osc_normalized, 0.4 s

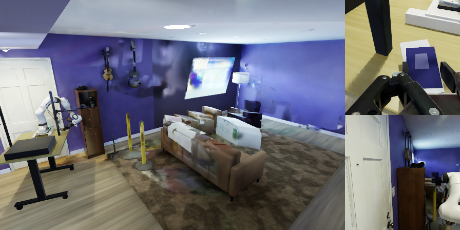R 319 -121 -189, -82 -36 -45, -40 92 -1, 50. Camera 1018 -3515 1035, 35 89 -31, 93 -36 0

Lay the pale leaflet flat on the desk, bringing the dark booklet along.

[-0.014, -0.013, -0.115, -0.004, -0.003, 0.000, 0.09]
